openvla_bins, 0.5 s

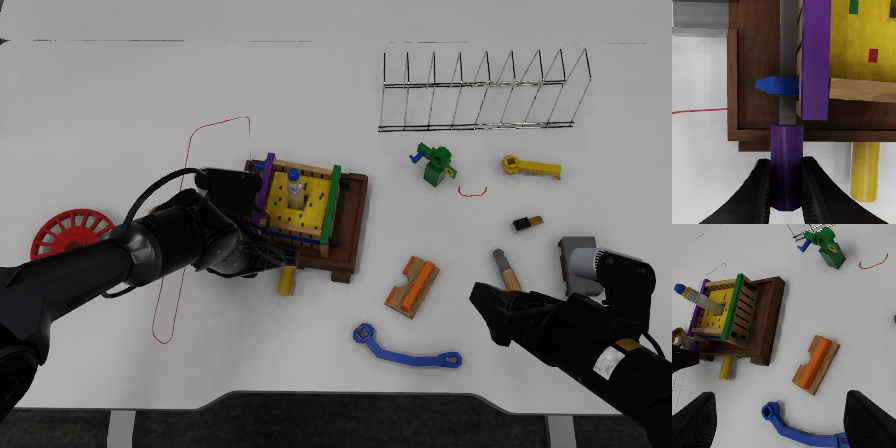R 182 78 670, -42 -33 85, 84 21 50, 69. L -123 45 852, 7 19 98, 99 13 -9, 15. Camera 853, -1 -42 -91

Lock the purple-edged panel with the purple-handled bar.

129 127 130 128 130 129 177 129 125 130 128 128 129 0
